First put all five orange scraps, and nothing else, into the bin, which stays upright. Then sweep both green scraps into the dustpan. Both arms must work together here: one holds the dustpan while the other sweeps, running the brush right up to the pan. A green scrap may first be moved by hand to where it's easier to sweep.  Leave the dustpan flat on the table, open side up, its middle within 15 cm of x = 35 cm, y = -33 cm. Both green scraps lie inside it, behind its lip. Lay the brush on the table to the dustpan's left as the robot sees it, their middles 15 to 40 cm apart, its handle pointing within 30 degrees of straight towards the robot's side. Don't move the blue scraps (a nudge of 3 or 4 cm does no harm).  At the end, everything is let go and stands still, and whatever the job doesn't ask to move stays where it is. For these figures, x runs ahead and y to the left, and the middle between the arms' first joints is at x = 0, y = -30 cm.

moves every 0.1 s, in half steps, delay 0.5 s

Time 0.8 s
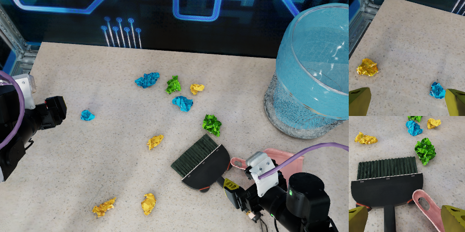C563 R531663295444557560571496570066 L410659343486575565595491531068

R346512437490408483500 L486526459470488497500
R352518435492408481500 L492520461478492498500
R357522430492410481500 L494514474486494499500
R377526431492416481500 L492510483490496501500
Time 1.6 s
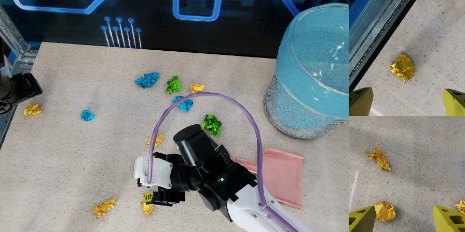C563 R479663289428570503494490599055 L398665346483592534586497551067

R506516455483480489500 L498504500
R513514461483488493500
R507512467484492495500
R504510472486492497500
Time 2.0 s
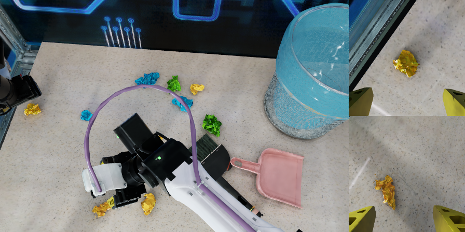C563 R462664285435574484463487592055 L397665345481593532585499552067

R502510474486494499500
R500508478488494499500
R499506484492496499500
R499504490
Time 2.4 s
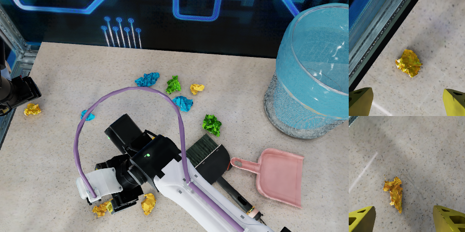C563 R462665283439576480457489590055 L397666344481593531585500553067

R499500494
hold
hold
hold
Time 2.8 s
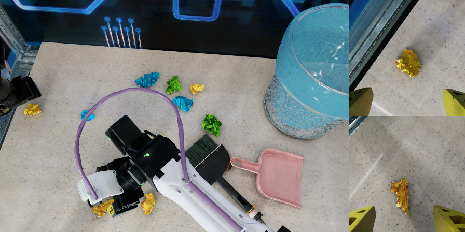C563 R462666280440576474455494589055 L397666344481593531585500553067

hold
R494526499500500498500 L495524510
R488552495498500496500 L490548519
R479580490495502494500 L486576525498500498500
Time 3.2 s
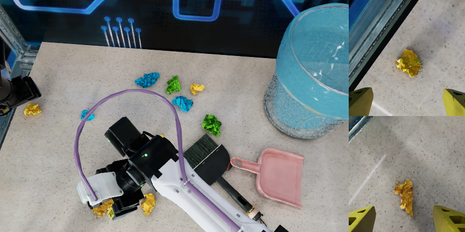C563 R462667279440575473454496589055 L397666345481593531585500553067

R473602486495502490500 L484594527
R473596490495504492500 L488586525496502498500
R472582496499504494500 L492566525498502498500
R483558508502506496500 L496540522
R489546515504508498500 L500526520506504499500
R494534519506508499495 L499518514506504499495
R496526518506506499495 L501518510504504500495
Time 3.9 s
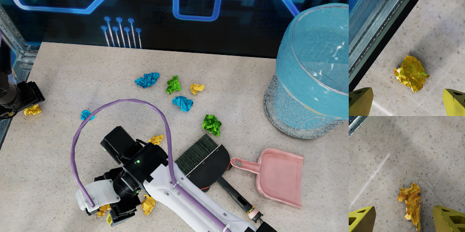C563 R459680274444577467452502588055 L394681347481595525584502554067

R499526514506506497491 L502520502500504500491
R501524514504506498491 L504522498498504498491
R501524514504506498491 L504522496498504498491
R503524512504506496491 L504522496498504498491
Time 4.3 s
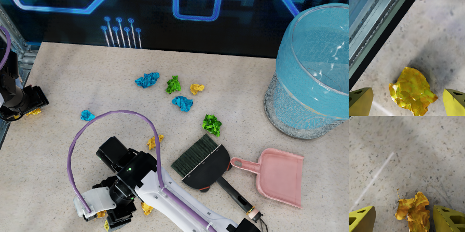C563 R457684274445576467452503588052 L394684349481594527584501554064

R503524512504506496491 L504522496498504498491
R503522512504506496491 L503522494496504498491
R503518510504504496491 L503522492496504498491
R505512508502504496491 L503518492496504498491
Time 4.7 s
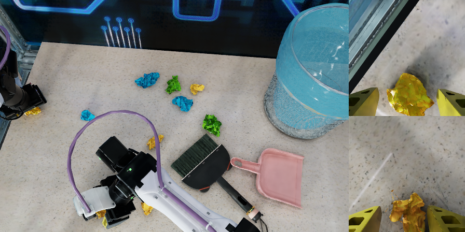C563 R457684274444576468452502588038 L394684350481594528584501554051

R505510506502502496491 L503514492496502498491
R506510503500502496491 L505512493496502498491
R506508501500502498495 L505510493496502498495
R506508501500502498495 L505510493496500498495
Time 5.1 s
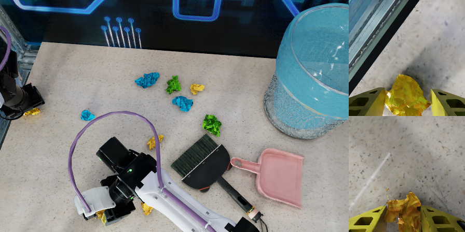C563 R456686275444577469453501588026 L394685350481594529584501554037

R513468507502500500495 L505464492500500500495
R519424512504500502506 L507418489504500500506
R538370519506504503500 L528368473508502499500
R557314531507508507500 L547316460510504501500
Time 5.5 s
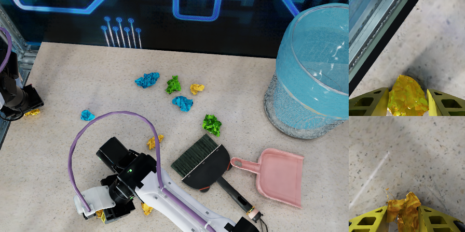C563 R456686275444577470454501589025 L393685350481594529585501553035

R582274545507520515500 L583308442514510501500
R593248552510530525500 L617324435518514500500
R607266549506542528500 L644378421514518499500
R614304542498550526500 L649424419510516497500
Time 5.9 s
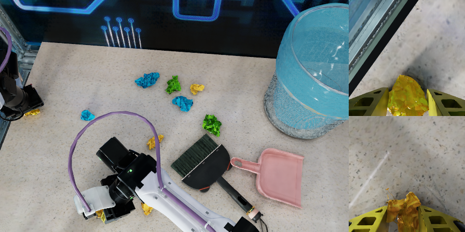C563 R457686276445578470455502589025 L394685349481594527585502553035

R612344542494556529500 L643450419508514495500
R605358551497558530500 L638450430512512497500
R599352557503560534500 L633442440518510496500
R594336564509560537500 L630438446522508496500
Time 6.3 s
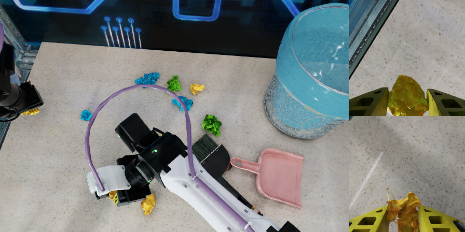C563 R475657287437576485473497596025 L412666336485594530590501543035

R596330564513560537500 L609442456522504498500
R600332563517560535500 L587446466520500498500
R600342563517560533500 L547446488520496498500
R602350563519560528500 L516444505520492498500
